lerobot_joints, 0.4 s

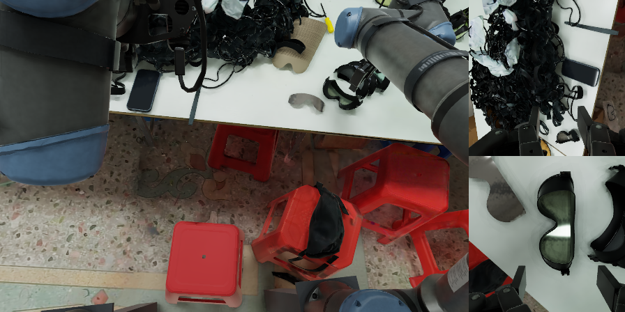R joints -95 -115 -90 -67 89 -44, 611 -497 119, -4 -2 -100, 62 -79 0, 70. L joints -107 -76 -104 -51 104 79, 483 89 441, 65 6 -76, -76 5 -64, 39. Camera 98 -20 776, 41 -10 -91, -10 -99 6
{"right_j1.pos": -94.8, "right_j2.pos": -115.1, "right_j3.pos": -90.1, "right_j4.pos": -66.8, "right_j5.pos": 88.8, "right_j6.pos": -43.5, "right_grip.pos": 80, "left_j1.pos": -106.8, "left_j2.pos": -75.8, "left_j3.pos": -104.5, "left_j4.pos": -51.3, "left_j5.pos": 103.9, "left_j6.pos": 79.1, "left_grip.pos": 45}

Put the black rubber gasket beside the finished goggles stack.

{"done": true}
